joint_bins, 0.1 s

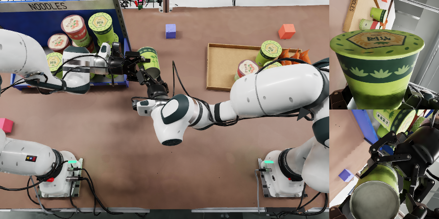R joints 52 19 23 -117 -107 116 3, 367 86 274, 93 26 -25, 2 67 74, 90. L joints -9 7 -18 -141 -105 108 41, 382 87 265, -6 -99 -8, 31 -10 95, 81. Camera -91 13 1034, 35 1 -94, 0 -100 -1

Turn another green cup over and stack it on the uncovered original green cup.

129 125 129 125 130 126 128 255 129 131 129 131 130 128 127 116
